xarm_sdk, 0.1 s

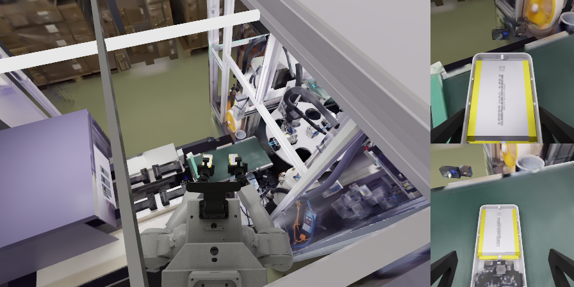R 596 -150 251, 86 7 -50, 9 -100 0, 89. L 579 58 271, 86 -6 -50, -7 -100 -1, 68. Camera -107 -3 1599, 54 0 -84, 1 -100 0
right.set_servo_cartesian([595.7, -149.8, 251.3, 179.7, -59.7, 5.1])
right.set_gripper_position(838)
left.set_servo_cartesian([579.0, 57.6, 270.8, -179.1, -59.7, -5.0])
left.set_gripper_position(638)

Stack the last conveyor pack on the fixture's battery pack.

right.set_servo_cartesian([598.0, -147.8, 248.0, 179.8, -59.3, 5.2])
right.set_gripper_position(850)
left.set_servo_cartesian([573.6, 59.8, 270.2, -179.1, -59.7, -5.7])
left.set_gripper_position(471)
